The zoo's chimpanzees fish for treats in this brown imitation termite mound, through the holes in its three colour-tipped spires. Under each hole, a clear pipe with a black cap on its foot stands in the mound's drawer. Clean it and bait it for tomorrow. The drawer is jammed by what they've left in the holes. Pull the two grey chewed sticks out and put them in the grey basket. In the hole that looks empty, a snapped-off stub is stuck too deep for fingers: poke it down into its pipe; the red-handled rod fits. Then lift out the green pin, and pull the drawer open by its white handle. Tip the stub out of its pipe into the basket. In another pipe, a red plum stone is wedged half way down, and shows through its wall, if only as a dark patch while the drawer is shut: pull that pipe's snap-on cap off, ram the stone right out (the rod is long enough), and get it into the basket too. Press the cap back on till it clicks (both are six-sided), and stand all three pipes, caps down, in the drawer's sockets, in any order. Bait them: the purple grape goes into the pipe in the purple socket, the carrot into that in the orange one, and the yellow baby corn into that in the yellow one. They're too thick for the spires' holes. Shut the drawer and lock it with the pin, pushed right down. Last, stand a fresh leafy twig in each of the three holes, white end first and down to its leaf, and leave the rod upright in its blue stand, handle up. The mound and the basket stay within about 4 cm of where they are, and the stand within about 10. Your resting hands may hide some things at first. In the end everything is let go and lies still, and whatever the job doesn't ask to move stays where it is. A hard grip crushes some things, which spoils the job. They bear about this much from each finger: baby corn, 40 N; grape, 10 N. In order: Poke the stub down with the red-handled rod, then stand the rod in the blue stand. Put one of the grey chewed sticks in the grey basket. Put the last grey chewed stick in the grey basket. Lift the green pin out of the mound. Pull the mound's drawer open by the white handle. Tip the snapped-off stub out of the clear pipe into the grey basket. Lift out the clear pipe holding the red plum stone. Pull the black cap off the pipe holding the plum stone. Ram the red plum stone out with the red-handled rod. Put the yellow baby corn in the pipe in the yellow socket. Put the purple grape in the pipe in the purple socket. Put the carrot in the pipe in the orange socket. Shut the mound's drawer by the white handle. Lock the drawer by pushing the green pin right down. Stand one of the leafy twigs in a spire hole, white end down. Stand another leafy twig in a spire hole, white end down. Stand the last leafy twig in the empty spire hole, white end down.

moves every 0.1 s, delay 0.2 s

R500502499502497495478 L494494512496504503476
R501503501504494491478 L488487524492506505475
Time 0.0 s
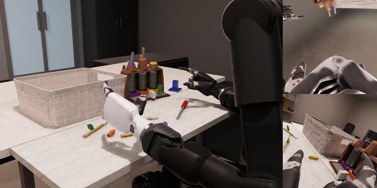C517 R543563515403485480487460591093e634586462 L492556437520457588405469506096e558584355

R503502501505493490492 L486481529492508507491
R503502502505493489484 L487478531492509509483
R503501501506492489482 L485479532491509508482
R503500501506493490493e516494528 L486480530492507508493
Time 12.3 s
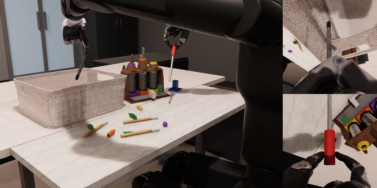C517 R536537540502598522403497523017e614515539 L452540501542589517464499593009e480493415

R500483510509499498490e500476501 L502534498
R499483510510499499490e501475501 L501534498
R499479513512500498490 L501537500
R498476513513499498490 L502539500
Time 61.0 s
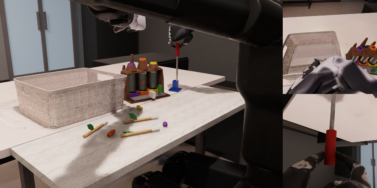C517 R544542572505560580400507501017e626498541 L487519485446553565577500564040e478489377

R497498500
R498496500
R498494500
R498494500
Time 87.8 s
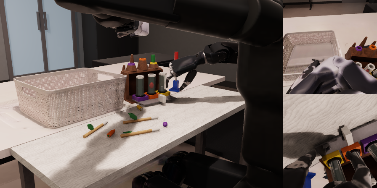C517 R536577521472593525405477480051e631545531 L491524490445552565577502564042e476494384

R514499512488505499500e516501498 L521524522e497528528
R515500514488506499500e517501498 L524526522499503499500
R516501514487506499500 L523526523
R517502514488506498500 L523524523500502500500
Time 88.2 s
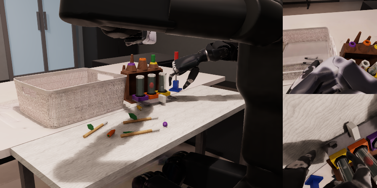C517 R540576524474596513404475489052e636544531 L497531496445552566578502563042e475500393

R517500516489507498500 L525524523
R517499515488506499500 L525525523499502499500e506532529
R516499514488506499500 L524525522e507533527
R516500515488507498500 L523525522500502499500
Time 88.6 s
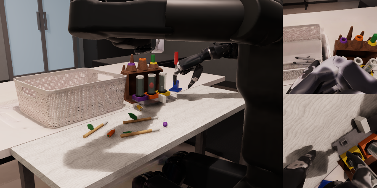C517 R546576528476597497403476501052e641543531 L505540505446551566579504561042e476508405

R515500514488506498500 L523525523
R515500513489506499500 L523525522499502499500
R515500513488506498500 L524524522
R514501511487506498500 L524525523499502500500e516529525
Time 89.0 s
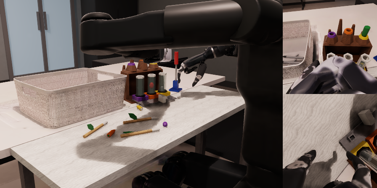C517 R551575532477596482403479512052e646541531 L513549513447551568580504559042e479518415

R513501512488506498500 L523524523e517530523
R512500510488506498500 L524525522500501499500
R511500509488507498500 L524524522500502499500
R509500508489506499500 L523523520
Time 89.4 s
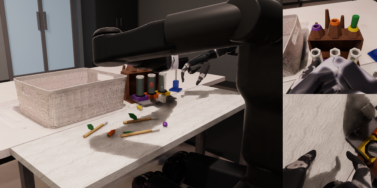C517 R555574535477592467404484523052e649540530 L520558521448551568582506558042e484527424

R506501506493504499500 L516515514
R505501505493504499500 L514512511500502499500
R503500502491504500500 L512510512
R503501503492504499500 L510511512
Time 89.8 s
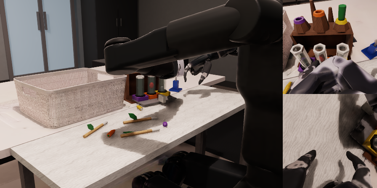C517 R558574537476587457405489530052e650540530 L527565528449552569582506556042e490533432

R503502502493503499500 L511509510e511515506
R501500502495503500500 L509507507e509515504
R501500502496503500500 L507507506
R502500502493503499500 L503504507
